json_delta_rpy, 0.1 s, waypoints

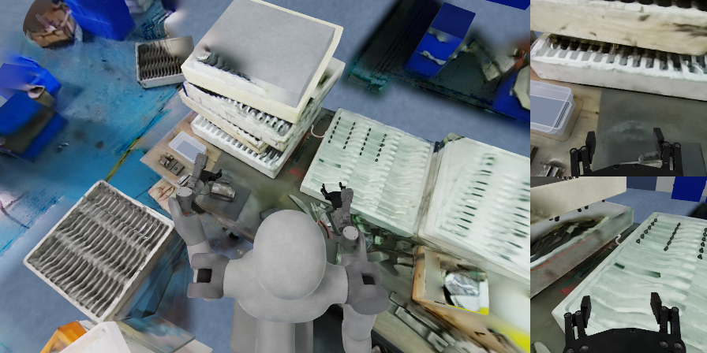R 433 -220 176, 95 16 -25, 17 -99 0, 71. L 469 335 197, 79 -20 -57, -25 -97 -2, 71. Camera -39 59 1312, 40 2 -92, 7 -100 0

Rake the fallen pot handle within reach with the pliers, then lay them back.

{"right": {"position": {"x": -154.5, "y": 22.1, "z": -58.5}, "rotation": {"roll": 7.5, "pitch": 4.3, "yaw": 6.8}}}
